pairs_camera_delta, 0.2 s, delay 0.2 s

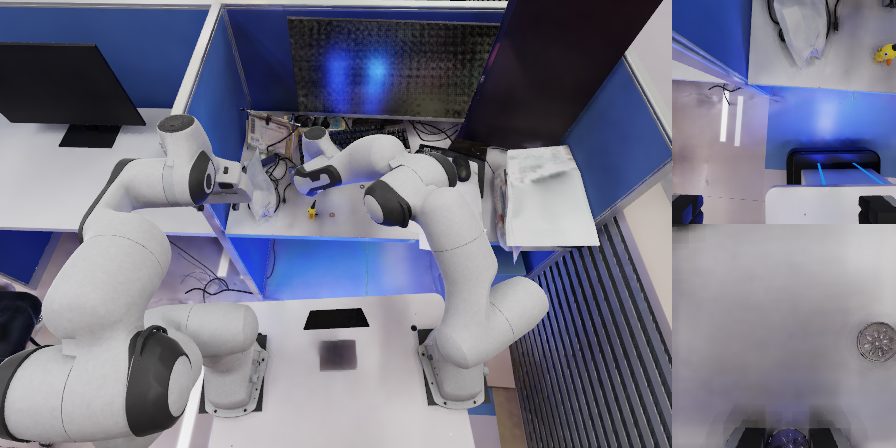R -63 -138 1346, 0 49 87, 100 -2 1, 20. L -305 -45 932, 1 53 85, 100 -2 1, 78. Camera 1115, -1 -49 -87

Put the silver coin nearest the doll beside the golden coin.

R: position x=+3 y=-6 z=-10 rotation rx=+0.5 ry=+0.0 rz=+0.0 grip=-8
